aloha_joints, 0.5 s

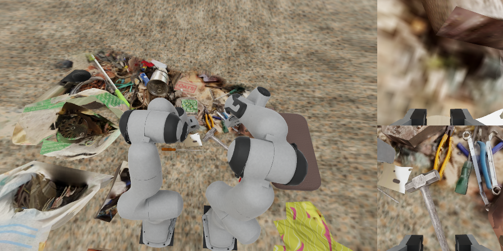R joints -50 6 38 -134 13 131 -8, 477 -225 199, -8 25 -96, 53 -81 -26, 28. L joints 4 29 -14 -139 -2 172 20, 483 63 28, 6 -13 -99, 34 -93 14, 20. Camera -118 13 1224, 48 2 -88, 7 -100 1
[0.075, 0.500, -0.240, -2.428, -0.037, 2.998, 0.342, 0.26, -0.868, 0.102, 0.659, -2.346, 0.220, 2.280, -0.137, 0.36]

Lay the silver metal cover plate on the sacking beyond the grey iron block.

[0.069, 0.380, -0.265, -2.451, -0.062, 2.878, 0.321, 0.00, -0.868, 0.102, 0.659, -2.347, 0.218, 2.281, -0.137, 0.36]
